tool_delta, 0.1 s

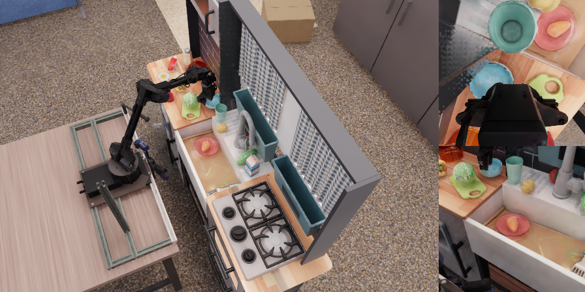R -57 1160 980, -1 100 0, -69 -1 -72, 27. Camera 1214, 0 84 55, 100 1 0

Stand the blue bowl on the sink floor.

R500501512500500500499
